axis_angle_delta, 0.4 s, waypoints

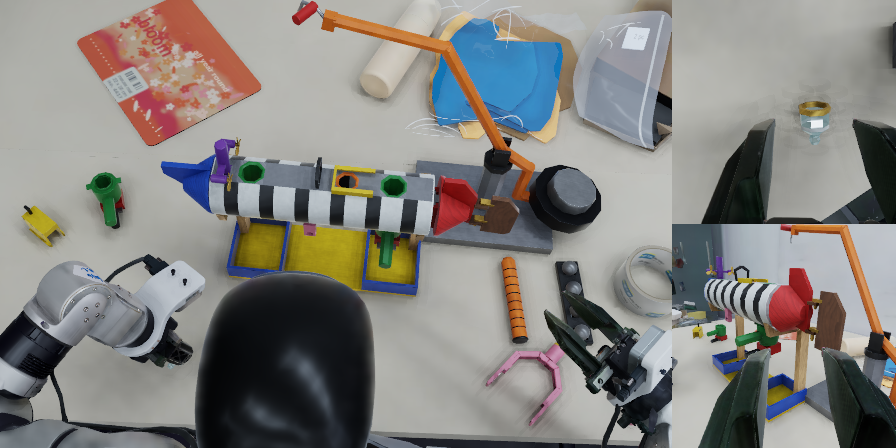R 207 -256 190, 68 70 21, 72 -70 1, 27. L 213 181 43, 18 -19 -97, -64 -77 3, 43. Camera -101 -28 893, 50 1 -87, 3 -100 0

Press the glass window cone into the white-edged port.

right gripper: 2.8
left position: -0.7 0.1 0.1; rotation: 0.77 0.01 0.64 3.3; gripper: 4.2
